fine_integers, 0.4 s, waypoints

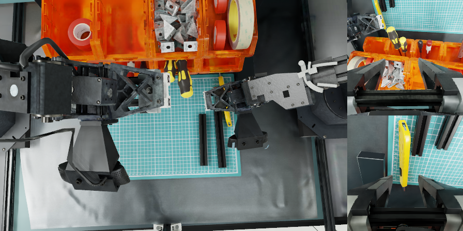R 12 -176 86, 17 3 -98, -10 99 1, 40. L -39 31 370, 21 -25 -94, 7 97 -25, 53. Camera -158 -29 810, 18 0 -98, -4 -100 -1
1227,-17602,8640,-1483,29636,321,3952,-3907,3114,37008,634,29003,-3733,5333

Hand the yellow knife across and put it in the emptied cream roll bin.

1356,-17913,8213,-1305,29716,57,4000,-3908,3108,36992,635,29003,-3723,5378
